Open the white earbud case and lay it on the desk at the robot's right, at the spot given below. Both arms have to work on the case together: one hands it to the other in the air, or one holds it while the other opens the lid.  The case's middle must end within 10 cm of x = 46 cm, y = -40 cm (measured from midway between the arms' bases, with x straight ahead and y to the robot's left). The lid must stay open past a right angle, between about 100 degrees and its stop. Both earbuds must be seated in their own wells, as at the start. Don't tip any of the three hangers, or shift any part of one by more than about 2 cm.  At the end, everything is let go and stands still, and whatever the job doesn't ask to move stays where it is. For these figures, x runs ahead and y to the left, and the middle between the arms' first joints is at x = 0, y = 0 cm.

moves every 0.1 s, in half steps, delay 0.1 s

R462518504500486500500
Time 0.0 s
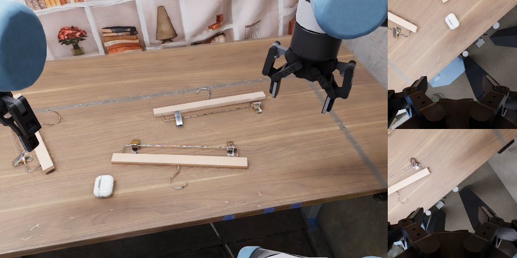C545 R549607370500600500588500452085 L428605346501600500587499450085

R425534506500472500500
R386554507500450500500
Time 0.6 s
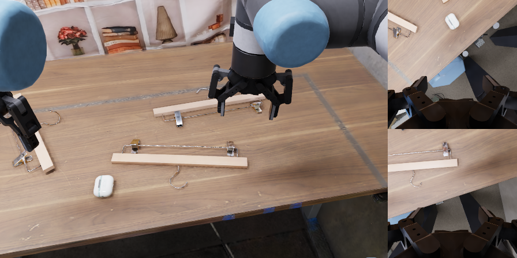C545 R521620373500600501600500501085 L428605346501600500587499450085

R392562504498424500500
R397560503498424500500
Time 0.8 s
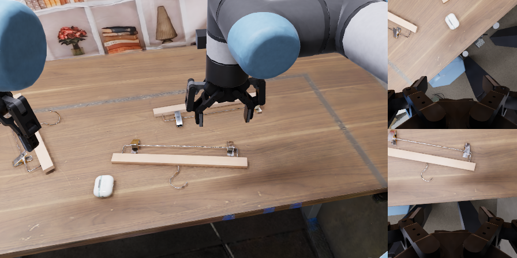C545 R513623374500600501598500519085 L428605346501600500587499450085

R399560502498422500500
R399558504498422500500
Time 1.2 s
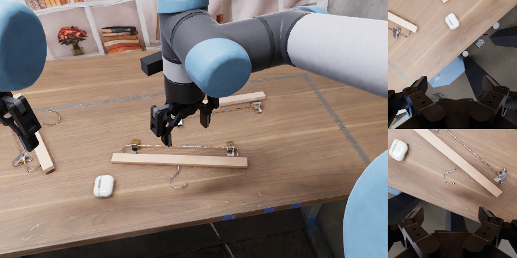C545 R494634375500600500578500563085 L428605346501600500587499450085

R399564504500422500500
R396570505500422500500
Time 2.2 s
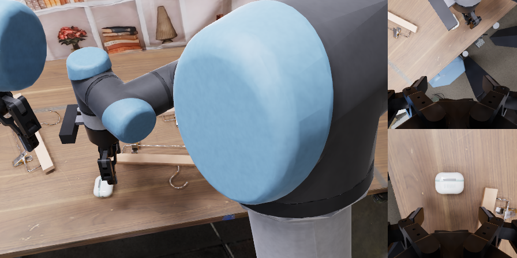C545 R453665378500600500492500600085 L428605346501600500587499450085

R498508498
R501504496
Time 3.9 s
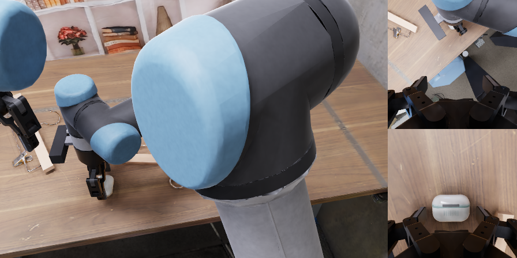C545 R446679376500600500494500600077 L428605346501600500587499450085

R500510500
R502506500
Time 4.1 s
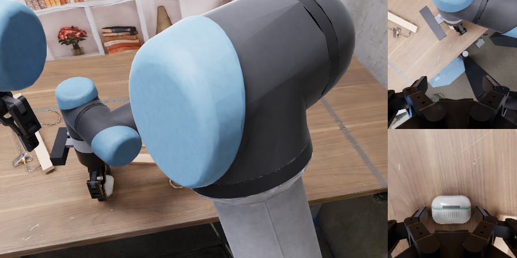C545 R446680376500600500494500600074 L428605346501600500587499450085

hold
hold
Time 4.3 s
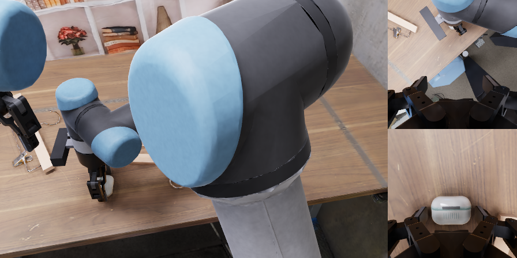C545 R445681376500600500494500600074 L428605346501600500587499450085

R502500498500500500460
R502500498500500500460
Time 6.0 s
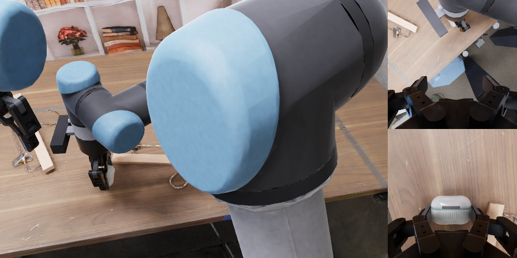C545 R450669378498600499494500600058 L428605346501600500587499450085

R606432565498500536490 L549524564507518495488
R616452569495500548490 L574538597512530491478
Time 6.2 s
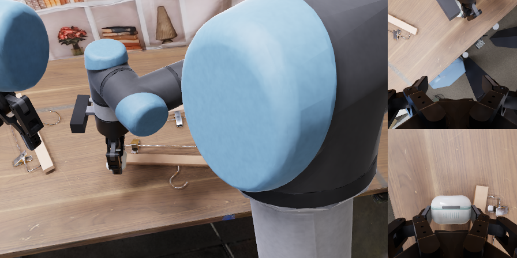C545 R458661384489599499494500600058 L431606349502600502585499448078

R618458568496500552490 L582542607515538489488
R619468570498500555490 L590546611518546484477
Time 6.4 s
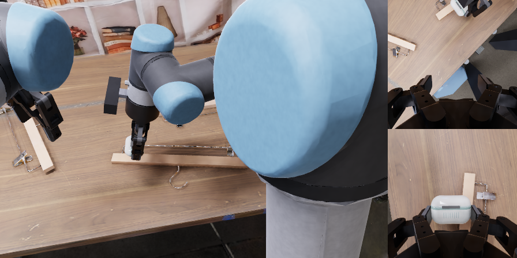C545 R472656392470595497494501600058 L439610360506600507578499437061

R619468570498500555490 L590546609518550484487
R621472573496500552490 L591550607517554479477
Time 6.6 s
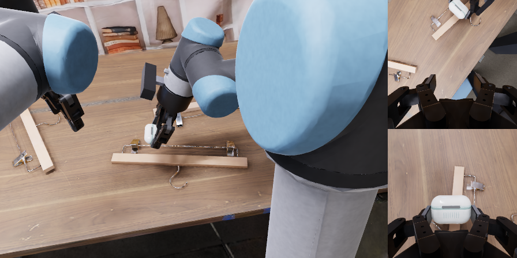C545 R482653399454589497494500600058 L447614370513598512567500426048

R621476571497500551490 L591550607515554479488
R605482561497500538490 L593552603514554474478
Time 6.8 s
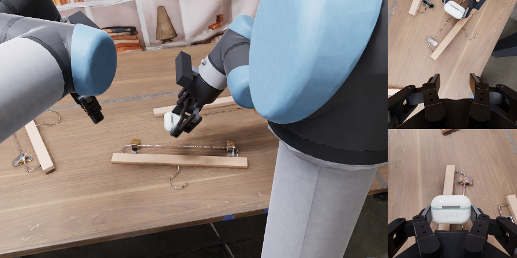C545 R491651404443582496494500600058 L454617378520597513557500418042

R589488551498500528490 L594552601512554474488
R558494534499500514490 L596556600510552476478
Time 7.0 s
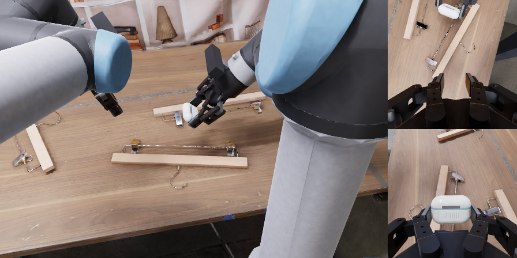C545 R500649409433574496494500600058 L462622387529595513542500409030

R538498523498500508490 L595556597507548477487
R512502509 L597562590505540479478
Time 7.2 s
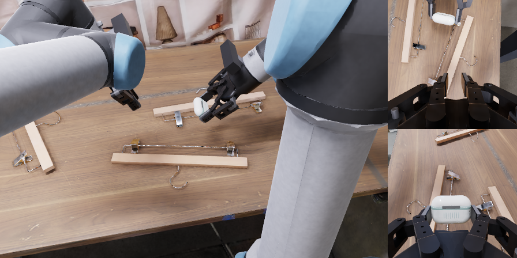C545 R506648412430571496494500600058 L473628398541591509523500403013

R505502503 L600566584504536480488
R500504500 L588564563503522488490
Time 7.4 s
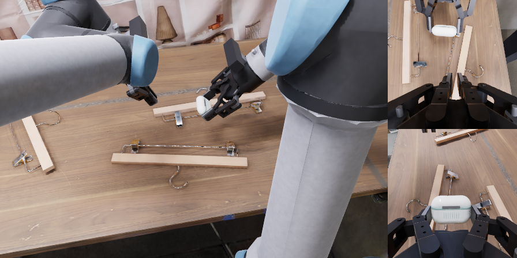C545 R507648413430571495494500600058 L480633404546589506514500401006

R500504500 L573556547501512494500
R498504500 L550542526
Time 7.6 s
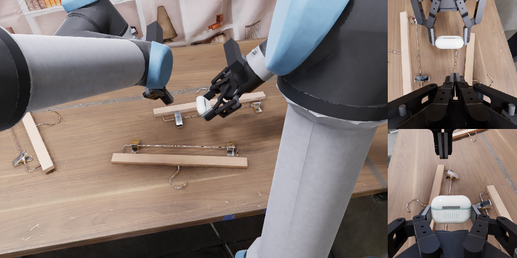C545 R507648413430571495494500600058 L488638409549587504507500400001

R498504500 L537530517
L523518507
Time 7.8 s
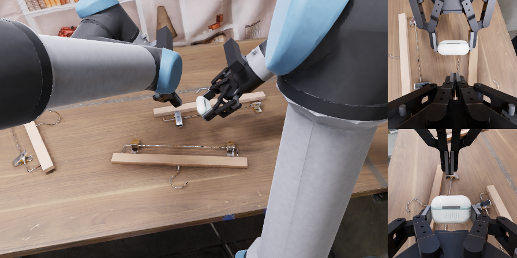C545 R507648413430571495494500600058 L492642411550587503506500400001

L516514504
L508508502
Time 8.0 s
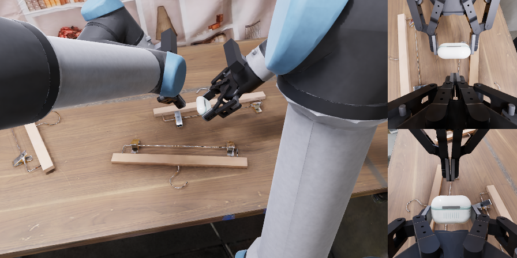C545 R507648413430571495494500600058 L494643412550587503506500400001

L506504501
L503504503
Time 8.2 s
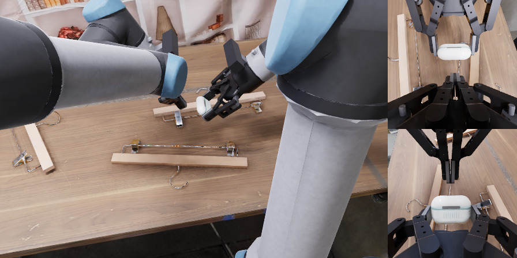C545 R507648413430571495494500600058 L494644412550587503506500400001

L502504502
L502504502
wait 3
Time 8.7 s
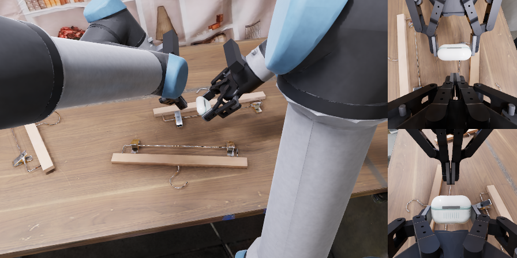C545 R507648413430571495494500600058 L494644412550587503506500400001

hold
L514508501
L526514502
L530520503
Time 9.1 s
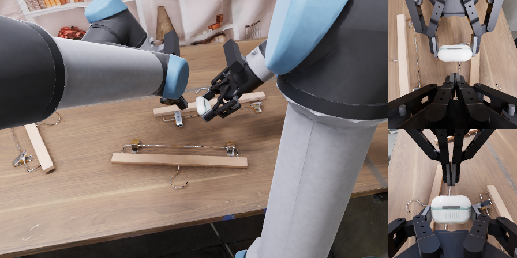C545 R507648413430571495494501600058 L497645412550587503506500400001

L524522501
L520516501
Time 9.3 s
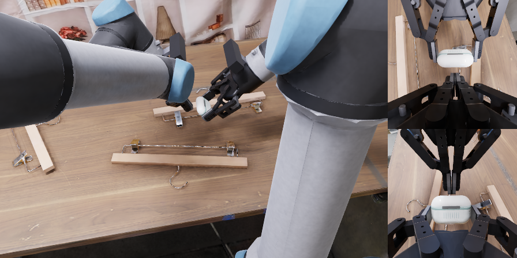C545 R507648413430571495494501600058 L498647413550587503506500400001

L518510500
L515500499
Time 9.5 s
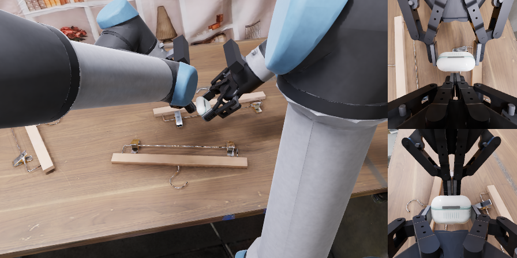C545 R507648413430571495494501600058 L500648413550587503506500400001

L513494499
L508494500
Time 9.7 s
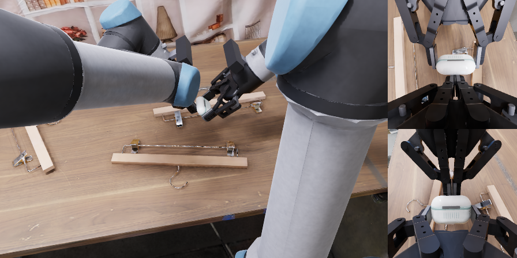C545 R507648413430571495494500600058 L501648413550587503506500400001

L506492499
L506492499
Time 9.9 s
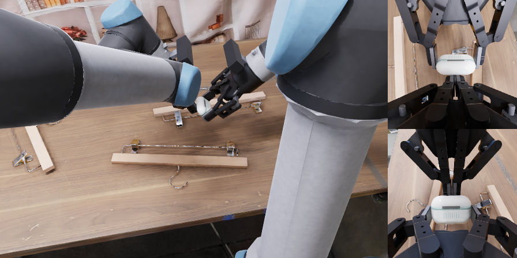C545 R507648413430571495494500600058 L501648413549587503506500400001

L506492499
L504490499
L502488498
L500484498
L498482500
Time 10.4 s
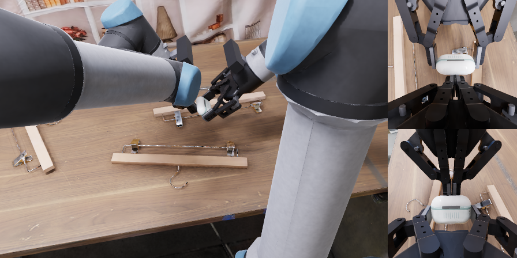C545 R507648413430571495494500600058 L501648413549587503506500400001

L498478500
L498478500
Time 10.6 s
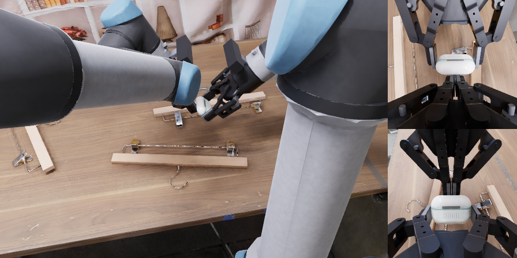C545 R507648413430571495494500600058 L501648413549587502506499400001

L496476499
L496474499
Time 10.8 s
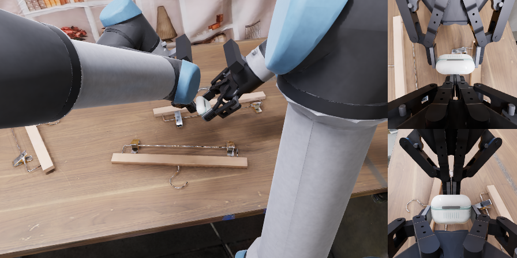C545 R507648413430571495494500600058 L501647412549587502506499400001

L498472500
L498472500
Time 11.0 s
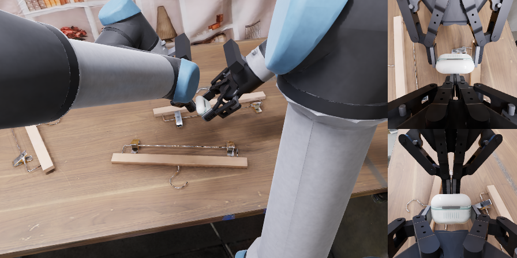C545 R507648413430571495494500600058 L500646412549587502506499400001

L500470500
L502468500
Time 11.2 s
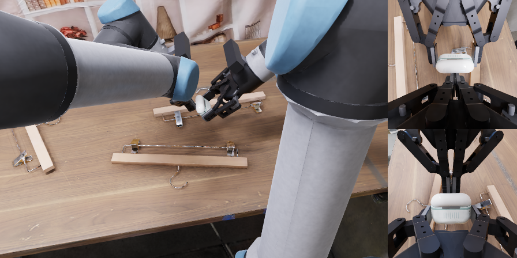C545 R507648413430571495494500600058 L500646412549587502506499400001

L506468501
L508468502
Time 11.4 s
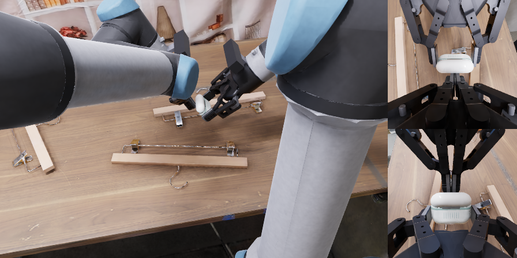C545 R507648413430571495494500600058 L500644412549587502506499400001

L512468503
L514468501
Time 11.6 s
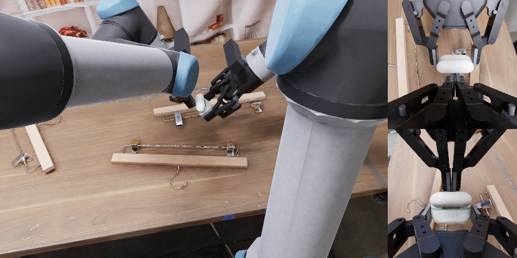C545 R507648413430571495494500600058 L500643413549587502506499400001

L508466500
L500464498
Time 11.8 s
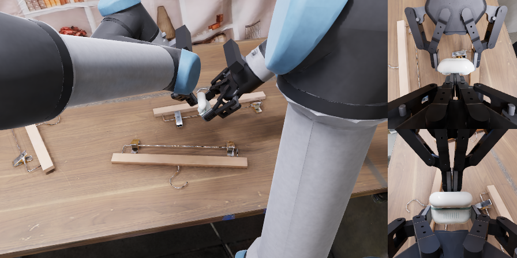C545 R507648413430571495494500600058 L501642413549587502506499400001

L486460497
L474456498
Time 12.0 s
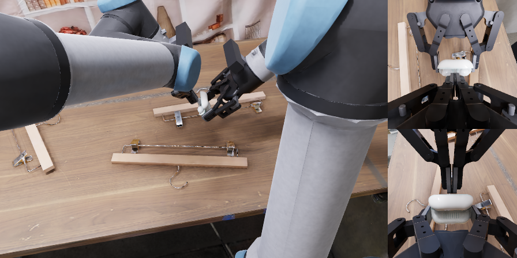C545 R507648413430571495494501600058 L501640413549587502506499400001

L478466499
L488476499
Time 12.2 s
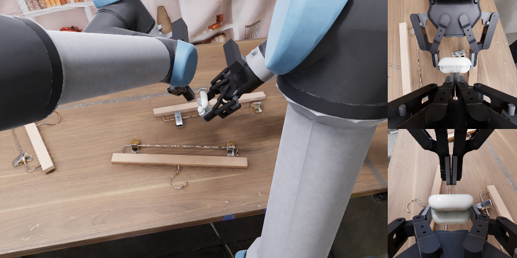C545 R507648413430571495494501600058 L499637412549587502506499400001

L498486500
L498488500
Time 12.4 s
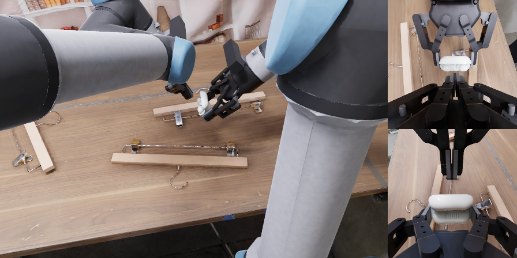C545 R507648413430571495494501600058 L498636413549587502506499400001

L498488500
L498488498
L498492498
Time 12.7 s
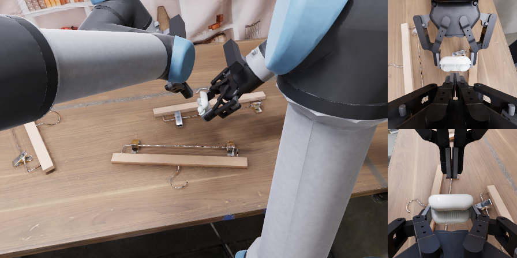C545 R507648413430571495494501600058 L498635413550587503506500400001

L498496500
hold
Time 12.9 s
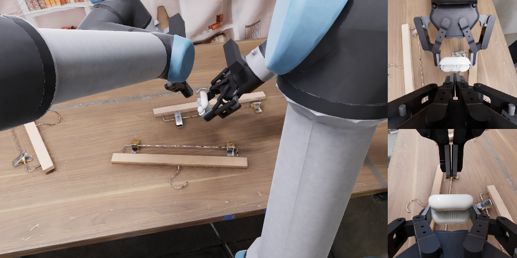C545 R507648413430571495494501600058 L498635412550587503506500400001

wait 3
R546498498500500490490 L482480498
R589496498503500478490 L464462496
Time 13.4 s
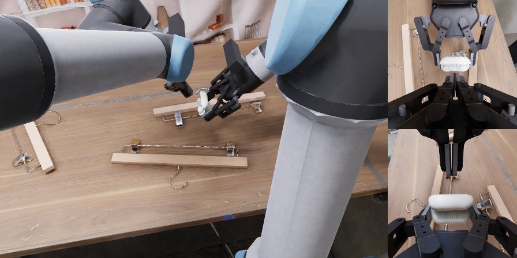C545 R507649413430571495494501600058 L498634412550587503506500400001

R633496499504500462490 L452446495
R646496500505498452490 L452446495
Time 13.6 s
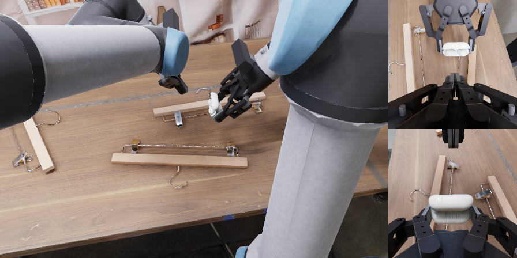C545 R516649412436577495494501600058 L494631412550587503506500400001

R655500502505498442490 L452444495
R655504502506496438490 L450444495
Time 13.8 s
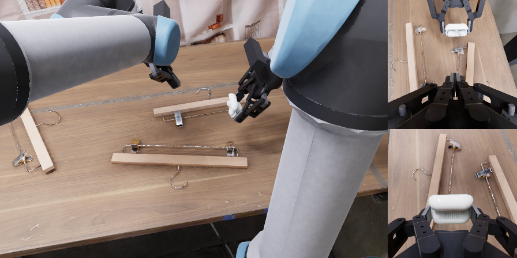C545 R533649412453588495493501600058 L488625411550587503506500400001

R653514502508498438490 L454444496
R651522502507498440490 L456448496
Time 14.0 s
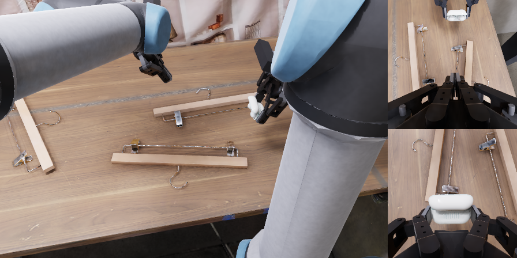C545 R544651412467594496492501600058 L485621411550587503506500400001

R641544501507498450490 L467460499
R633562501506498456490 L473470500
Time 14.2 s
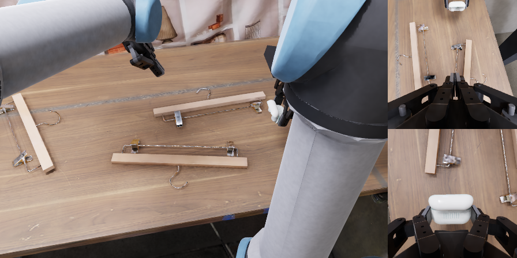C545 R557653412485599498491501600058 L481617410550587503506500400001

R600586500503498476490 L485480501
R572596500500500490490 L490484500
